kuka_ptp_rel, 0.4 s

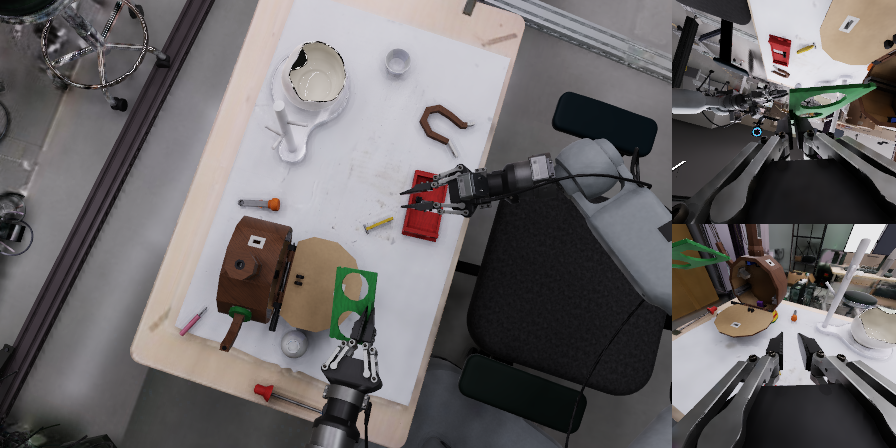R joints 74 -32 -110 87 46 4 -65, 397 -444 160, 67 63 -39, 70 -71 7, 23. L joints -24 -66 80 -125 77 7 31, 332 -243 238, 33 -88 -34, 84 44 -33, 5. Camera 399 -233 1037, 8 -11 -99, -78 -62 1

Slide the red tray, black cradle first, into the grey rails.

R: PTP_REL {A1 -1.33, A2 -0.36, A3 0.71, A4 -0.80, A5 -0.91, A6 -1.07, A7 0.66}
R: GRIP(22.5)
L: PTP_REL {A1 -0.21, A2 -1.32, A3 2.35, A4 0.71, A5 2.69, A6 -1.58, A7 -1.01}
L: GRIP(0.0)
